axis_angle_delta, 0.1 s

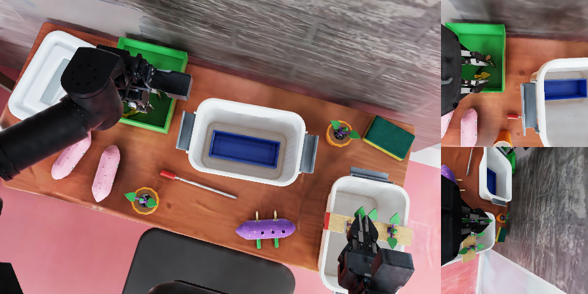R 270 -224 232, 82 7 -57, 8 -100 0, 6. L 430 264 80, 0 -11 -99, -100 -4 0, 35. Camera 203 27 1049, 17 5 -99, 27 -96 0

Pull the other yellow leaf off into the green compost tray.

right gripper: 0.0
left position: 0.4 0.1 4.2; rotation: 0.13 -0.97 0.19 0.8; gripper: 3.6
